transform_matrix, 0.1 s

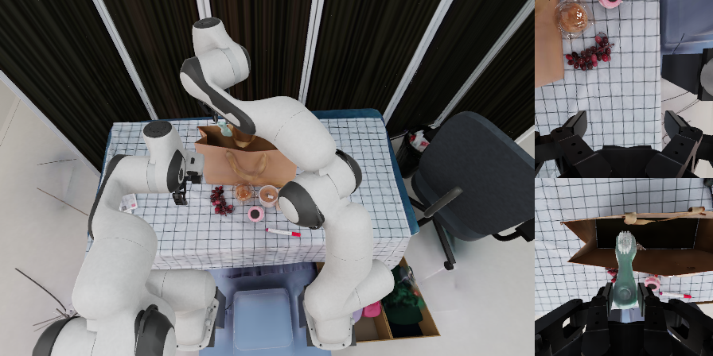R 544 131 425, -10 1 -99, -4 -100 -1, 28. L 325 251 307, -3 1 -100, -100 1 3, 85. Camera -128 -19 1227, 48 -1 -88, 0 -100 0
right matrix: 0.994 -0.041 -0.101 0.544 -0.040 -0.999 0.010 0.131 -0.101 -0.006 -0.995 0.425; gripper: 0.028
left matrix: -0.012 -0.999 -0.032 0.325 -1.000 0.012 0.013 0.251 -0.013 0.032 -0.999 0.307; gripper: 0.085

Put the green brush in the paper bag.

right matrix: 0.994 -0.032 -0.102 0.543 -0.032 -0.999 0.002 0.129 -0.102 0.001 -0.995 0.382; gripper: 0.000
